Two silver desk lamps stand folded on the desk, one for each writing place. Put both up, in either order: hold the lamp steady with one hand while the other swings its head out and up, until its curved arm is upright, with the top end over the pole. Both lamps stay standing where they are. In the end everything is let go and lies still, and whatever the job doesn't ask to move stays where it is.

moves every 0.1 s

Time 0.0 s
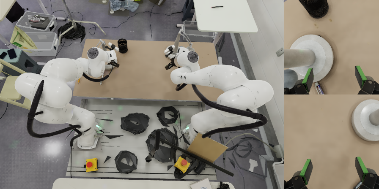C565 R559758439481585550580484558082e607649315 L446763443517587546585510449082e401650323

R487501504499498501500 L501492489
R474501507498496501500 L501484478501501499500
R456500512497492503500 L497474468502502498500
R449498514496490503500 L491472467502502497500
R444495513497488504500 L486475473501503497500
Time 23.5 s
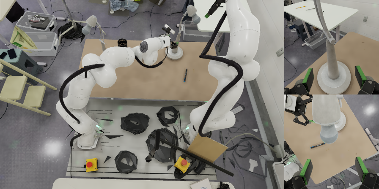C565 R606674471470595510553508584082e612660360 L564731475568543560567499426082e445678368

R503499496 L495498500
L499499503
L499499503
L499498503
L499498503
L500499503
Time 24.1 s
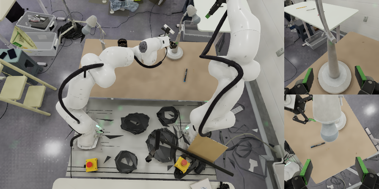C565 R607674471470595510553508584082e612660359 L563730475568542560567500426082e444678367

hold
hold
hold
hold
hold
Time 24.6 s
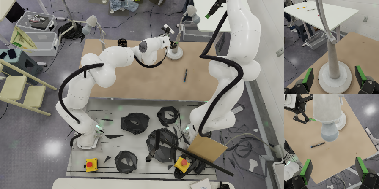C565 R607674471470595510553508584082e612660359 L564730476568542560567500426082e444678368

hold
hold
hold
hold
hold
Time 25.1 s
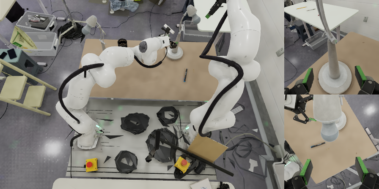C565 R607674471470595510553508584082e612660359 L563730476568542561567500426082e444678368

hold
hold
hold
hold
hold
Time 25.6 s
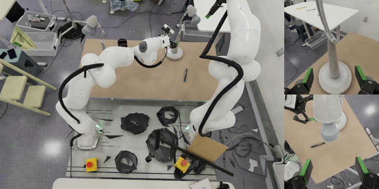C565 R607674471470595510553508584082e612660359 L563730476568542561567500426082e444678368

done
